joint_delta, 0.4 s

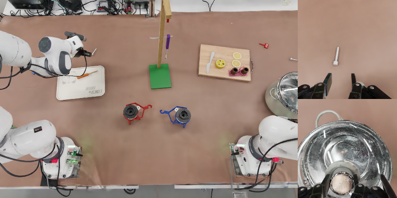R joints -32 -22 -13 -153 -6 131 73, 282 -801 204, 0 1 -100, -93 37 0, 43. L joints 23 19 -32 -143 -4 190 18, 581 423 98, 49 -20 -85, -32 -95 4, 36. Camera -92 24 1045, 36 1 -93, 0 -100 -1

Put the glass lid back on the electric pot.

R498499500503500495499460 L536565493531548529550500
